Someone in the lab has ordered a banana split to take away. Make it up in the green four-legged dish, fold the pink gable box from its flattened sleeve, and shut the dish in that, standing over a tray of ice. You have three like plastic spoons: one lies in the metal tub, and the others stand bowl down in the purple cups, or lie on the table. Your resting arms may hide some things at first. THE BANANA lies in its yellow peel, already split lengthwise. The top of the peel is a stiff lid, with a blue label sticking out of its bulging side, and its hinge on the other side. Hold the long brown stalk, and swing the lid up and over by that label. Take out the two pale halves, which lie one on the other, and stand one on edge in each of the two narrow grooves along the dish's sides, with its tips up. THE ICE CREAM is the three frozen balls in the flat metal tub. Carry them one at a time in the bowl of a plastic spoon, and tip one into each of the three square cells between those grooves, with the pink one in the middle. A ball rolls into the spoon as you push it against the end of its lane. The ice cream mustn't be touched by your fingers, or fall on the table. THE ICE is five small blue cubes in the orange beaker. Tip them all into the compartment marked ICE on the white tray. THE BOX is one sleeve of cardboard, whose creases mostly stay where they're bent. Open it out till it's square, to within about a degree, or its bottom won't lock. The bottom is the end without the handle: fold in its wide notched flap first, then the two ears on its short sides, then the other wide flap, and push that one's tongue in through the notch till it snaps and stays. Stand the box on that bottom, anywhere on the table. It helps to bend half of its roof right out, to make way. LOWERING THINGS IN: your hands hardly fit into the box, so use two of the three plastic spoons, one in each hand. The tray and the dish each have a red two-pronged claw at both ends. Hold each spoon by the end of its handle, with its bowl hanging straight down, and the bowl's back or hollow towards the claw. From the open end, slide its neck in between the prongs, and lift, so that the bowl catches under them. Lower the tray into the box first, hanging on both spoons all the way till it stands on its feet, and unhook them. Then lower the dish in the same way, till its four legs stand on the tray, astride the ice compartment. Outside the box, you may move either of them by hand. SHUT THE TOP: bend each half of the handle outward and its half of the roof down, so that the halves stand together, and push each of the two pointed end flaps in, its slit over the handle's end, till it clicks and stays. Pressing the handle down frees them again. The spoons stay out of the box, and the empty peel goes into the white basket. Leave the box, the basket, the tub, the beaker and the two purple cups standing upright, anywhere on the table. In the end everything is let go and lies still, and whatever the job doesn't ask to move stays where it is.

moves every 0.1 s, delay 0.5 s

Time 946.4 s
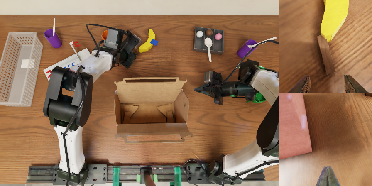C571 R555669313418555515519502598000 L491686362540579546576499435039

L507505506502502499500
L507504506502502499500
L506503505502502499500
L504501503
L502499503
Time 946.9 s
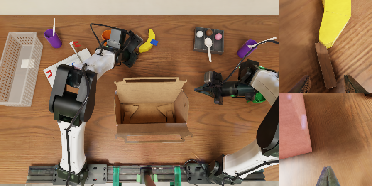C571 R555669313418555515519502598000 L493688364541579545576499435039

L502499502
L502499502
L502499502
L502500501
hold
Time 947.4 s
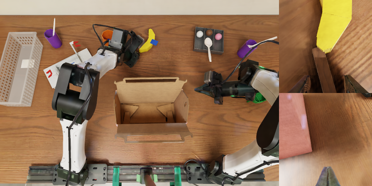C571 R555669313418555515519502598000 L495690365541579545575499434039

L501499500501501499461
L501499499500501499461
L500500498500501500484
L498501498499499500489
L498501499499499500489
L498501499499499500489
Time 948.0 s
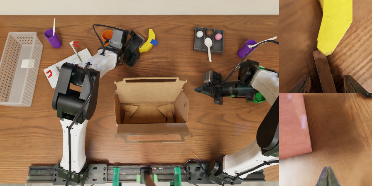C571 R555669313418555515519502598000 L495690366541578546575500434027

L498501499
L498501499
L498501499
hold
R490504511500504500500 L500496496500503500490
R480509521500508500500 L500491493500506500490
R471512522496511502500 L501487491500509500490
R473507508490510504500 L502486491500508499490
R475505510489512505500 L502486491501510499490
R474506517492513504500 L501486490502513499490
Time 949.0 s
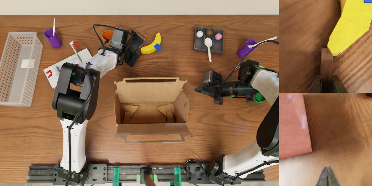C571 R555669314418555516520500598000 L496690366542578546574499433012

R469508521492514503500 L501486487502516499490
R477509510489512503500 L502486490503513499490
R480514510487513503500 L502486490504514499490
R480518514489514502500 L502486489503514499490
R477521516490513501500 L502486488503514498490
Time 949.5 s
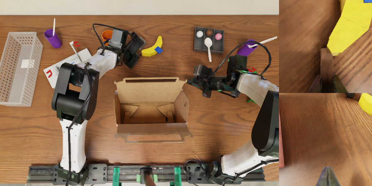C571 R547674325421554528529493595000 L496690363545579541569498427011

R480523511489512501500 L502486490503513498490
R489520505490510500500 L501486493503510498490
R497515500491508499500 L501486489503513498490
R500512497493505499500 L501486487503516498490
R499509496496503499500 L501486488503515498490
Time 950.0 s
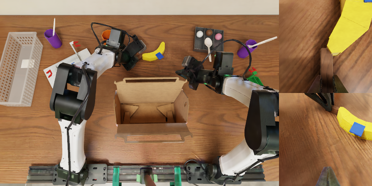C571 R535675336423551539542494591000 L496690358552579532556497417011

R499509496497502499500 L502487491504514498490
R498509496497501499500 L502489493504513498490
R498507496 L502490494504512497490
R499504497 L501491497504509497490
R500502498 L501494500503506497490
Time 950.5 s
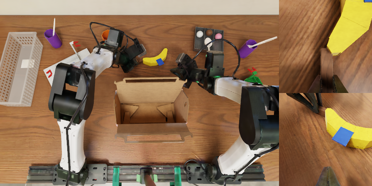C571 R533678339426552541549500587000 L497690353556579523543497410011

L500497501503504498490
L500500502502503498490
L499500502501502498490
L500500502501502497490
L500499502501501497490
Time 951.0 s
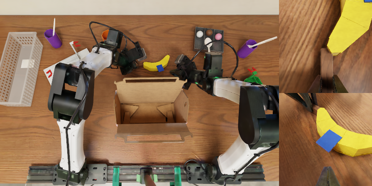C571 R533680338427554541550502587000 L497690350559579518532497405011

hold
hold
hold
hold
hold
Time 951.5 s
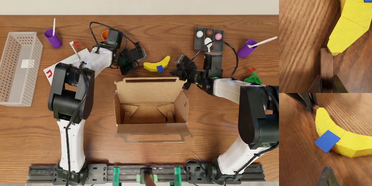C571 R533680338427554541550502587000 L497690350559579517531498405011

hold
hold
hold
hold
hold
R495506501
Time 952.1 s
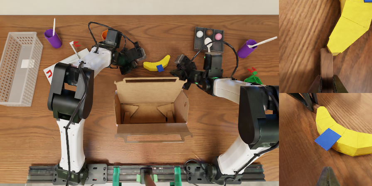C571 R533680338427554541550502587000 L497690351561577518530498405011

R490512503
R486518503
R486520503
R487518506
R486516508
R486510511
R487503514
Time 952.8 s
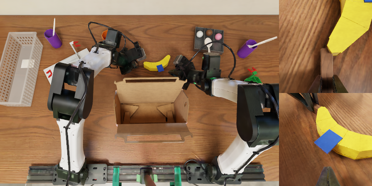C571 R531682338426553541549501587000 L497690351561577518530498405011

R490496517
R492496516
R495486515501502498500
R497476514501501496500
R497466518502501495500
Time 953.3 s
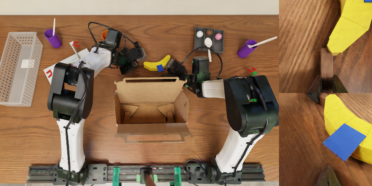C571 R525690338426555538548504588000 L497690351561577518530498405011

R496458522505501496500
R494450531509501497500
R493448535510501497500
R491448541511500497500 L501501497
R491448546512501497500 L503501496
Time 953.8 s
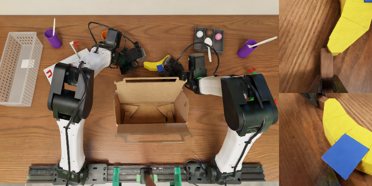C571 R522690338427560533548510587000 L497690351561577518530498405011

R492454550513501496500 L504501495
R493466548510502495500 L506500495499503499490
R492482543506501495500 L505500496
R492493540504501495500 L504500497
R492500539504501495500 L504499498
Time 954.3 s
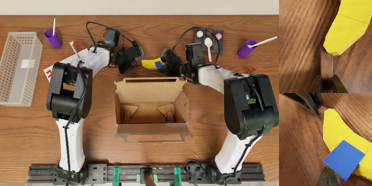C571 R519682343429564530548512587000 L495690352560578520533499405011

R493507537503501494500 L504499498
R495512531502501494500 L504499498
R496515526502501494500 L504499499
R498514520502501494500 L503499499
R500514515501501494500 L503499500
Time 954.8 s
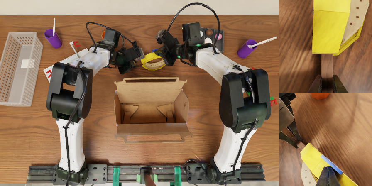C571 R516672359431564534548506587000 L495690352560577519531499405011

R502502507501501495500 L503499500
R504491500501501496500 L503499500
R505481496501501496500 L502499501
R505470494502501497500
R503470497504500498500 L500499502
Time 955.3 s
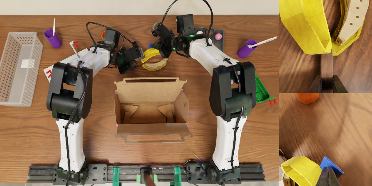C571 R513674368433566534548504587000 L495690351560577519531499405011

R501472502506500499500 L496499505
R501475504507500499500 L491499507501497501490
R501476504506500499500 L491500507502497501490
R500476503506499500500 L493500506502498501490
R500476504507499500500 L493500505502498501490
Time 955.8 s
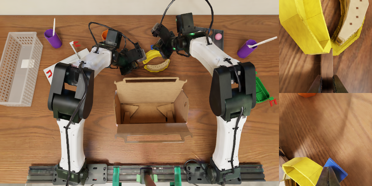C571 R514674366436570531550507587000 L499690349562577515527497404011

R499477504507499500500 L493500505
R500484503505500500500 L494500504
R500494502 L495500502
L498500501
R500504500
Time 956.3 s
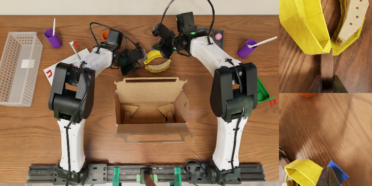C571 R514672366436570532549506587000 L499690350562577516528497404011

R500504500
R499504499
R499504499
R500504499
R500504499
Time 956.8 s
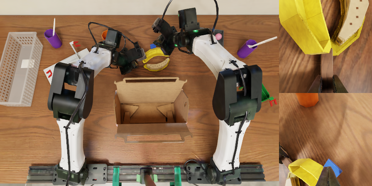C571 R514667367436568535549501587000 L497690351561577518530498404011

R500504499
R500504499
R500503500
R500502500
hold
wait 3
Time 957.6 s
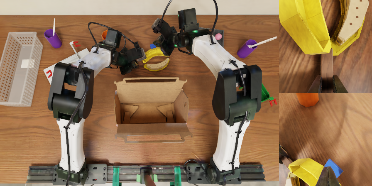C571 R514667367436568535549501587000 L497690351561577518530499404011

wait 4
R509490496
R519480492499502499500
R526469489
R536465489502505500514 L495498497499499501490
R543466490505506500508 L489495495499498501490
R546475487503507499505 L485493494500497501490
R533484490502505499500 L486492497500497500490
R533487490502505499507 L483492498501496500490
R536488487501505498507 L481492499502496500490
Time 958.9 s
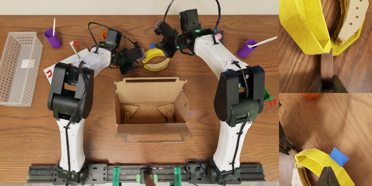C571 R518667363438571532551506586002 L497690351561577518530499404011

R544486485502507498500 L478492497502495500490
R536484490503505498500 L482492500502496500490
R535485489503505498508 L482492500502496501490
R536487487502506498508 L481492500502496501490
R543489484501507498500 L478493498503495501490
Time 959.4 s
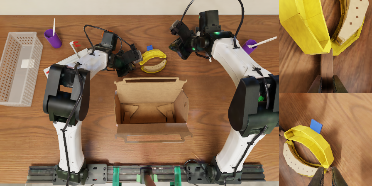C571 R534663358442573537559506580014 L492690347561577518533497406011

R535488489502505498500 L482492501503496501490
R534488489502505497509 L482492500502496501490
R536489486501505497509 L481492500502496501490
R543489483501507497500 L478493498503495501490
R535488488502505497500 L482492501503496500490
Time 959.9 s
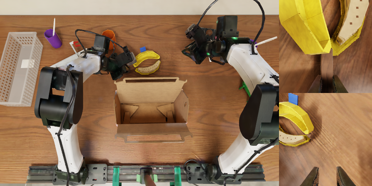C571 R547662354446574541566506575021 L486690345560577521537496407011

R534488488502505497508 L482492500503496501490
R536490486501505497508 L481493500503496501490
R542490483501507497500 L478493498503496501490
R534490487502505497500 L482492501503497501490
R532490487502504497508 L483492501503497501490
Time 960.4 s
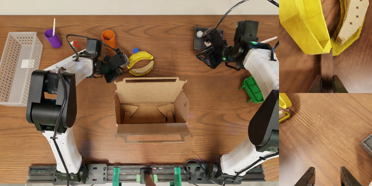C571 R562661349452576544573507568029 L479690342559577524542496409011

R535490485501505497508 L484492501503498501490
R542490482501506497500 L482492500504497501490
R533489486502505497500 L486492502504498501490
R532489487502504496506 L488493502503498501490
R534490485501505497506 L489494503503499501490
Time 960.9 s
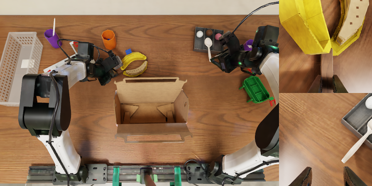C571 R576661344458578547579506560040 L472690340557578527548495412011

R542490483501506496500 L488495502503499501490
R534489488502505496500 L489495502504499501490
R533487490502504496500 L492497503503499501490
R536486490502505496500 L494498503
R543484490502506495500 L494500503
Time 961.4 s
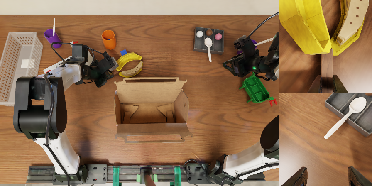C571 R589661340463579548584507553048 L468690338556577529550495414011

R537486493503505495500 L494500503
R531489495502503495500 L495500503
R527492495501502496500 L495500503
R527492496501503497500 L495500503
R525495496501503497500 L495500503
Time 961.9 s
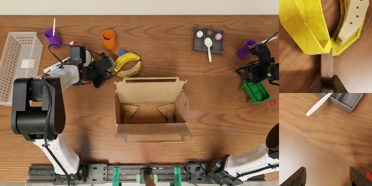C571 R603661333469582549589507545049 L467690338556577530551496414011

R521496496 L495500503
R518496497 L495500503
R516495498501501498500 L495500503
R515495499 L496500502
R515495499500501498500 L497500502
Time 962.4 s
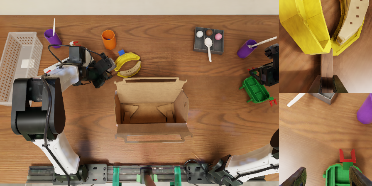C571 R614658330475582551592504539049 L467690338557576531551496414011

R516495499500502498500 L498500502
R514496499 L498500502
R511496499 L498500502501500501525
R509496500 L498500502501500501525
R508496501 L500500501500500500517
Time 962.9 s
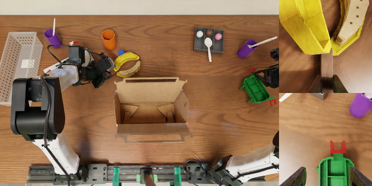C571 R618658328477583551593503537049 L466690338556576531551497414011

R508496501 L504499500
R506497500 L504499500
R503498500 L504499500
L504499500
L504499500
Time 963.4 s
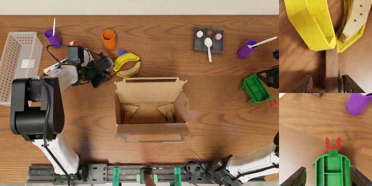C571 R620658328478583551593503536049 L464690339554577532552499415035

L504499500
L503499500
L503499500
L502499500
L502499500
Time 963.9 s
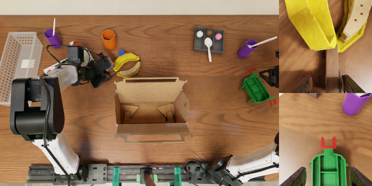C571 R621657328479583552593501536049 L464690339554577532552499415035

L502499501
L502499501
L501499501
hold
hold
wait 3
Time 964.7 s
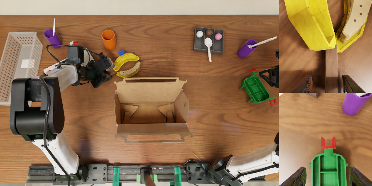C571 R621657328479583552593501536049 L464690339555577532552499415035

R499511506
R497521512
R496520510
R491525507498500503500
R488527507498500503500
R487529508497500503500
R486524503496500504500
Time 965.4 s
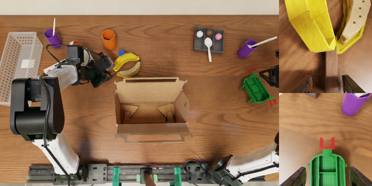C571 R623659330481582554593499536049 L465690339555577532552499414035

R488520502497500503500
R489518502497500503500
R488519502497500503500
R488520502497501503500
R488518502497501502500
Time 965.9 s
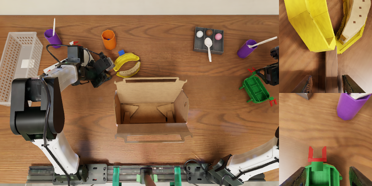C571 R623665334481582554593498536049 L465690339555577532552498414035

R488518501497501503500
R488518501497500503500
R489517499497500503500
R490516497496501503500
R490516496496501503500
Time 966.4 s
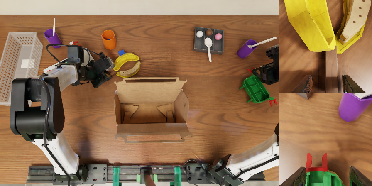C571 R622668336480582554593499536049 L465690339555577532552498414035

R491516495496501503500
R490515495496500503500
R490513496497500502500
R492509497
R496504499
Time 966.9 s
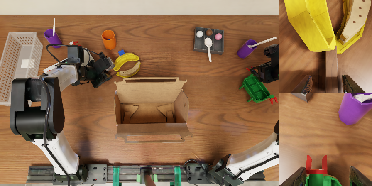C571 R621669338480582554593498536049 L465690339555577532552498414035

hold
hold
hold
R500500500500500500460
R500500500500500500460
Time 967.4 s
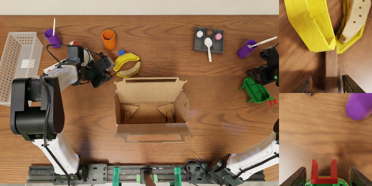C571 R619673337479583552593501536049 L465690339555577532552498414035

R500500500500500500473
R500500500500500500475
R500500500500500500475
R500500500500500500475
hold
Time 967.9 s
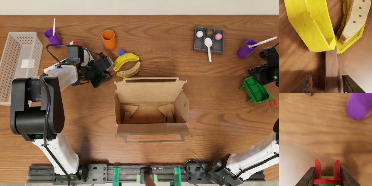C571 R619673337479583552593501536026 L465690339555577532552498414035

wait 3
R489486499500496500490
R478472499500491500490
R465469501501486500490
R459468506505482498490
R465467509508482496490
R463466507509481497490
R461468505509480497490
R462470505509481498490
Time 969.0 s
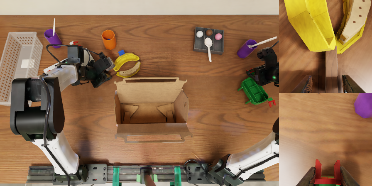C571 R614673335474585546592507539026 L465690339555577532552498414035

R460472504508481498490
R458473502508480499490
R460475502508481499490
R459475503508481500490
R458476502508481500490
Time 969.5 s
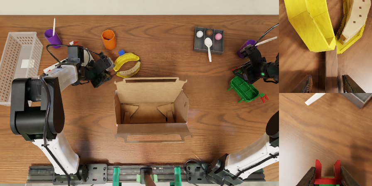C571 R597669336464585538580507560026 L465690339555577532552498414035

R461476503508482500490
R460475503508481500490
R459475504508481500490
R462475507509482500490
R461476508509481501490
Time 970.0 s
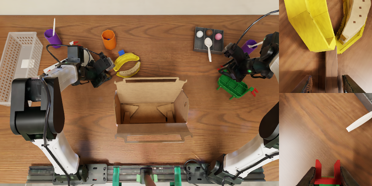C571 R580668335455585529564508577026 L465690339555577532552498414035

R460479507508481502490
R462483507508482502490
R460489507506482502490
R458492505505481502490
R460492506505482502490
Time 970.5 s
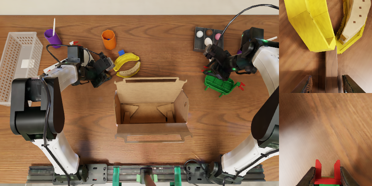C571 R565667334450585519546507588026 L465690339555577532552498414035

R460492505505482503490
R459492505505481503490
R461493505505482503490
R459494505505482503490
R458494505504482503490
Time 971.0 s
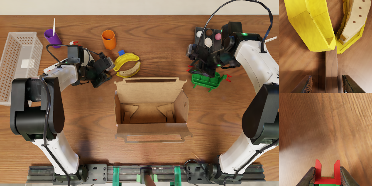C571 R547666334447584508522505597026 L465690339555577532552498414035

R460494505504482503490
R460495505504482504490
R463495505505483504490
R469494505505486504490
R473494504504488504490
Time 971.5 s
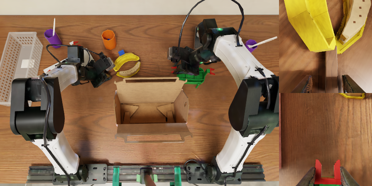C571 R532668334446584495500505600026 L465690339555577532552498414035

R477493505504490504490
R480494505504491504490
R484493504503493504490
R489495504503495504490
R492496504503496504490
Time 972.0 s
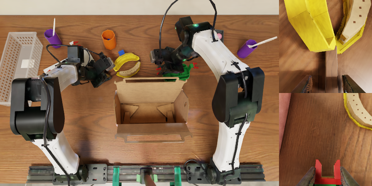C571 R519670334448584486481505598026 L465690339555577532552498414035

R493498504503497504490
R493497503502497504490
R494499502502497504490
R494501502502498503490
R495500502502498503490
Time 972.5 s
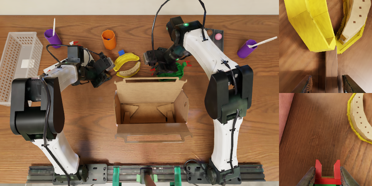C571 R514672334449584482474505596026 L465690339555577532552498414035

R496501499500498503490
R497501498500498503490
R497501498499498503525
R497501498499498503525
R497501498499498502520
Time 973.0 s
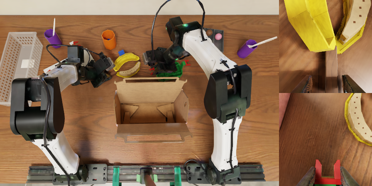C571 R513673335448584483473503596026 L465690339555577532552498414035

R497500498500498502500
R497499498500498502500
R497499498
R498499499
hold
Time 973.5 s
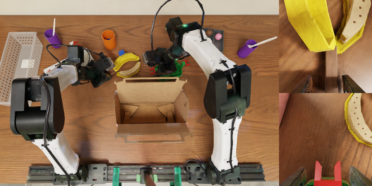C571 R513673335448584483473503596050 L465690339555577532552498414035

hold
hold
hold
hold
R507486503501501500500
